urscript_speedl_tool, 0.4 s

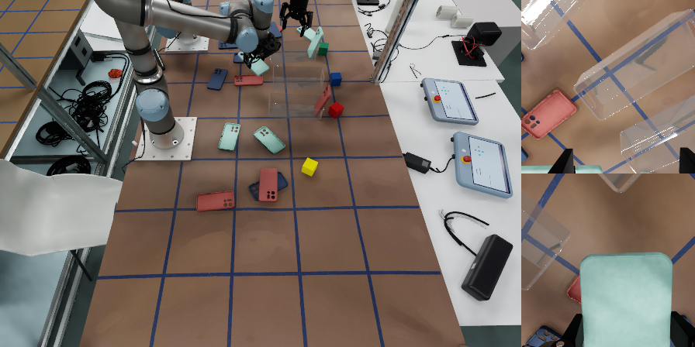R -36 834 1064, -13 98 16, -76 0 -65, 74. L 130 737 1135, -14 97 -20, 81 -1 -59, 88. Camera 1006, -1 87 50, 100 1 0

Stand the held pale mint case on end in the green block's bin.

speedl(in_tool([-0.048, -0.170, -0.039, 0.32, -0.21, 1.08]), a=5) # right
rq_move(110) # right
speedl(in_tool([0.085, -0.156, -0.054, -0.47, -0.60, -0.97]), a=5) # left
rq_move(0) # left
